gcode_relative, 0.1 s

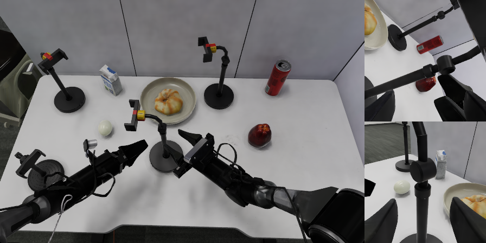R 316 32 187, 63 76 -15, 77 -63 4, 48. L 289 129 195, 68 -71 -18, -22 -43 88, 65. Camera -9 -4 846, 51 2 -86, 4 -100 -1

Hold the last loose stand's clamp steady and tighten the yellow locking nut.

T1 G91 G1 X1.7 Y1.5 Z7.9 A-1.1 B-2.5 C3.1 S48.9
T2 G91 G1 X-3.5 Y3.2 Z7.2 A-2.7 B0.8 C1.8 S65.9
